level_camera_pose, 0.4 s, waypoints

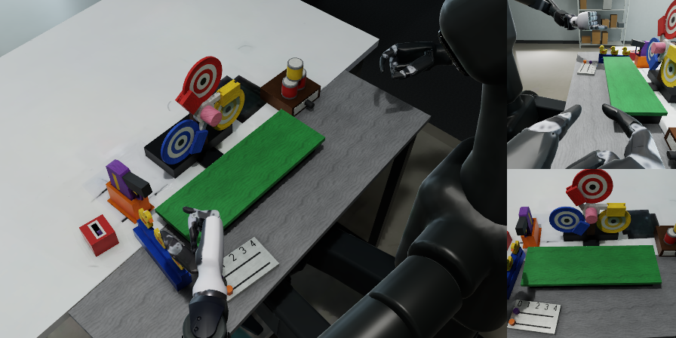R 308 841 950, -66 18 -73, -74 0 67, 22, tips 12 99 168, 13 140 185, -2 93 119, -22 96 123, -41 100 123. L -140 842 547, -77 28 57, 58 -7 81, 50, tips 30 97 166, 32 168 174, 30 105 106, 50 108 102, 68 113 99. Camera 1036, 0 78 62, 100 0 0
R577710488434518427426500567022t500500500i500500500m500500500r500500500l500500500 L465710387423528557558493581050t500500500i500500500m500500500r500500500l500500500

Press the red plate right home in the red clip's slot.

R577710488434518427426499567028t500501500i500499500 L460711373422529556557494582056
